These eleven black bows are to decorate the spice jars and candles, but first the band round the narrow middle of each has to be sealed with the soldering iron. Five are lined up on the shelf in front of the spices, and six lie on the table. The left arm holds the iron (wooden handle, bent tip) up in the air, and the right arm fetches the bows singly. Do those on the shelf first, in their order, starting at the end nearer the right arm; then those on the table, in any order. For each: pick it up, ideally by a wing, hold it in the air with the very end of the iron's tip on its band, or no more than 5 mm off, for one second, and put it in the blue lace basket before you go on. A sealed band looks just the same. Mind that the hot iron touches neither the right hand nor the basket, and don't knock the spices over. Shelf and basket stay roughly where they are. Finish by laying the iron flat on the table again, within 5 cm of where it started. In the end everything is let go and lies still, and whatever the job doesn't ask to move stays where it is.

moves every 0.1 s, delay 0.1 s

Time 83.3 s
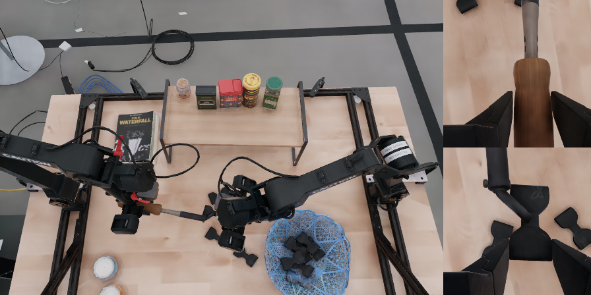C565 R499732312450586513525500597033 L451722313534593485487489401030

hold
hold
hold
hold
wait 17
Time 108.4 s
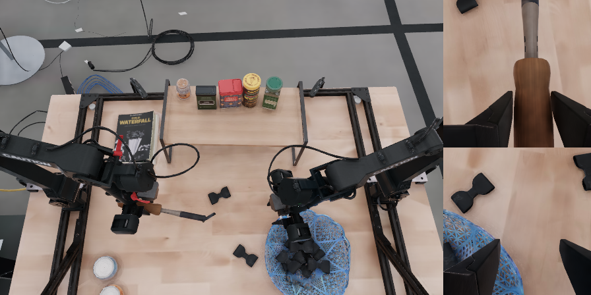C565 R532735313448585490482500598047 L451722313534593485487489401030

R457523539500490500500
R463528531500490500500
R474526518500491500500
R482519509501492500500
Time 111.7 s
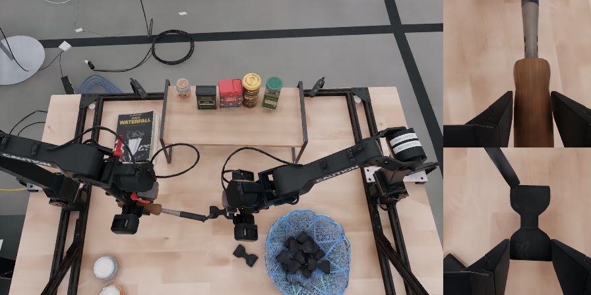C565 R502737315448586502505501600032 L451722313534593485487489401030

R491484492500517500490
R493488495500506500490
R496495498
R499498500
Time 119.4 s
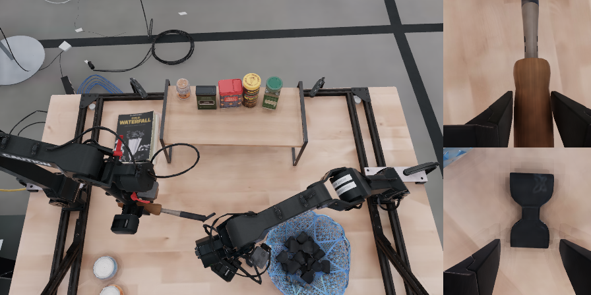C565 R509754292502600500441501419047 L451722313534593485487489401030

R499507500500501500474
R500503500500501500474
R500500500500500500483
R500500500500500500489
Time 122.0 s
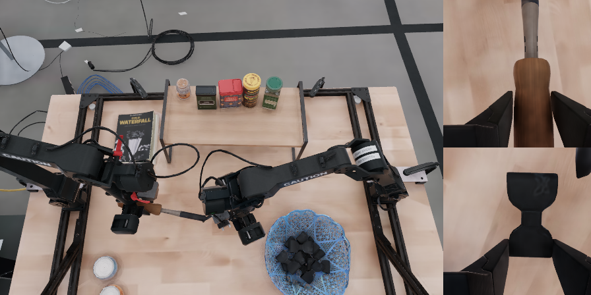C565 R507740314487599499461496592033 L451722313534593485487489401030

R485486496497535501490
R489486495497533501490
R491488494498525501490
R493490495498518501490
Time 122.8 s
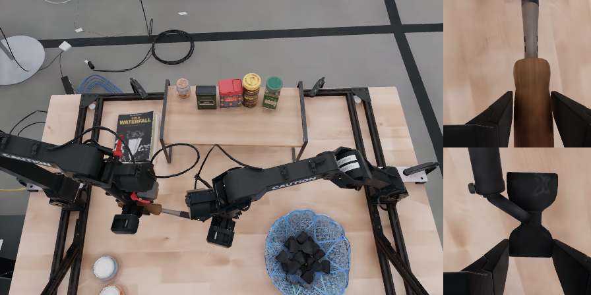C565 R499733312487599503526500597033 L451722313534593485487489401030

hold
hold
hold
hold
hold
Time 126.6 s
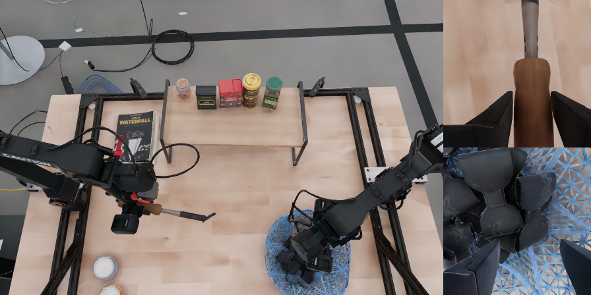C565 R565749298501600500526499597048 L451723313534593486488490401030

R499468499 L515516483501471498490
R500457500 L524517476502469497490
R501452500 L535518465502467497490
R501455500 L542517460502465497490
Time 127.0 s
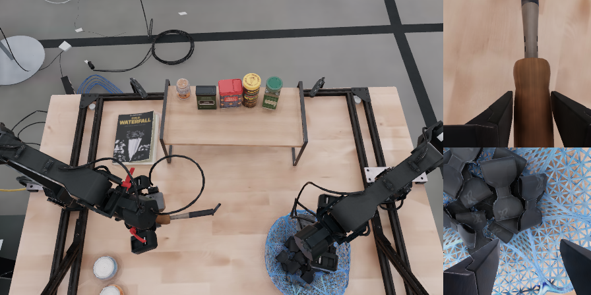C565 R564739298501600500525500597048 L456728307539592500520492402030

R500466500 L532518464502464497490
R500476501 L520520471502463496490
R500489500 L494524489502463497490
R500496500 L475526501502463497490
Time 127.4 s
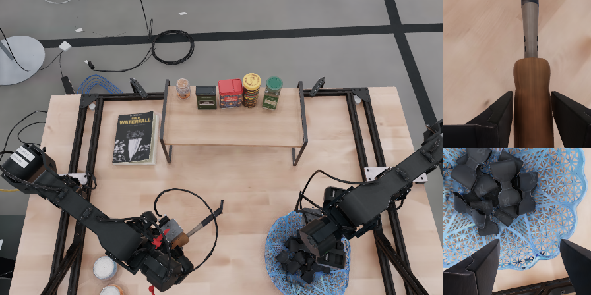C565 R565724298502600501525499597048 L468737293536589526569493427030

L465526511502464497490
L465524513503465497490
L469521513503468498490
L473519512503469498490
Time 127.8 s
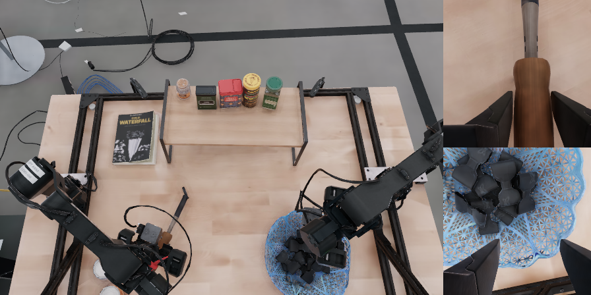C565 R565724298502600500525499597048 L456747296523587544594491468030

L483518508502474498490
L491518504501479498490
L496515502501490499490
L499511501500497500490
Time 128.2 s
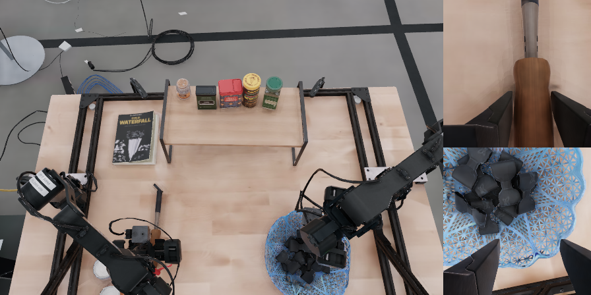C565 R565724298502600500525499597048 L450754299510585552599488500030

L500506500500500500528
L499502501501500500528
L499500501500500501525
L499500501500500501507
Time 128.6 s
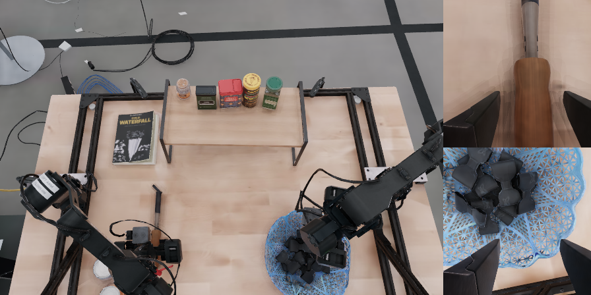C565 R565724298502600500525499597048 L450756299510585552599488501054

hold
hold
hold
hold
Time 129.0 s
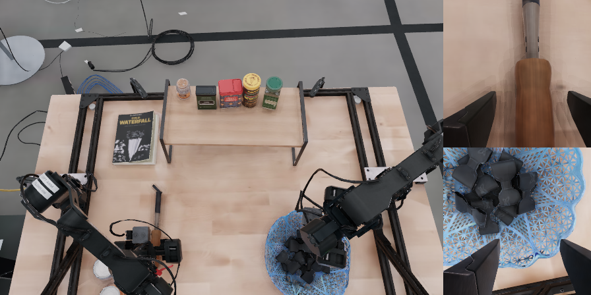C565 R565723298502600500525499597048 L449756299510585552599488501058

hold
L500492498
L499484496
L499471492
L498461489
L498460488
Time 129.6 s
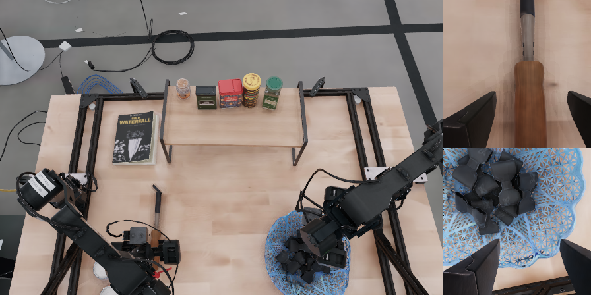C565 R565723298501600500525499597048 L449748297509585552599489501058

L498464490
L499480494
L500493498
hold
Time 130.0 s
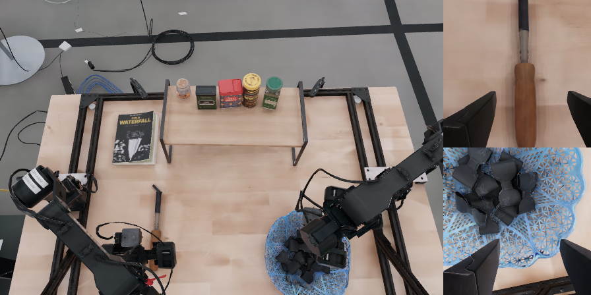C565 R565723298501600500525499597048 L448736294509584553599489501058

hold
hold
hold
hold
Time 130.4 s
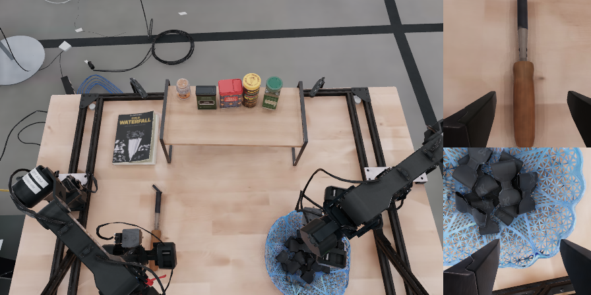C565 R565723298501600500525499597048 L448737294510585552599488501058

hold
hold
hold
hold
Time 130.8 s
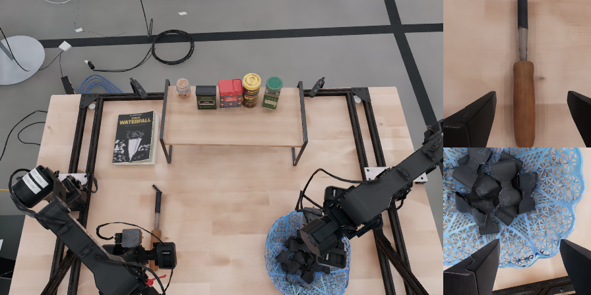C565 R565723298501600500525499597048 L448737294509585552599488501058

hold
hold
hold
hold
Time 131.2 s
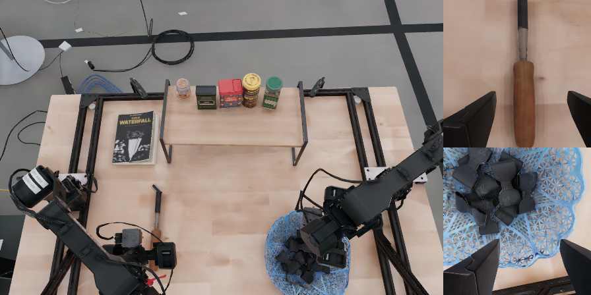C565 R565723298501600500525499597048 L448737294509585552599488501058

hold
hold
hold
hold
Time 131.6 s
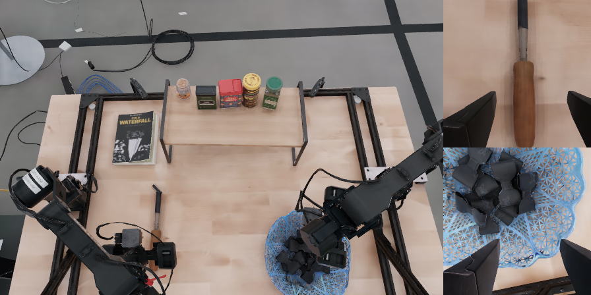C565 R565723298501600500525499597048 L448737294509585552599488501058

done
